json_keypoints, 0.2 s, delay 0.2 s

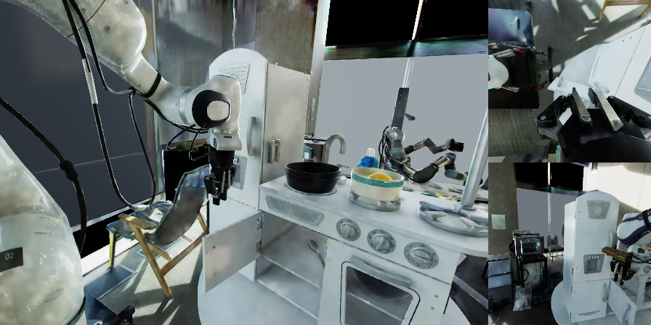R 440 0 426, 3 6 -100, 100 2 3, 36. Camera -84 -362 699, 85 46 -24, 48 -87 3
{"arm": {"points": [437.2, -6.7, 545.8, 412.6, -0.4, 425.3, 468.2, 0.6, 426.8]}}

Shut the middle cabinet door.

{"arm": {"points": [440.1, 11.1, 477.8, 412.2, 9.3, 357.9, 467.8, 11.9, 357.8]}}
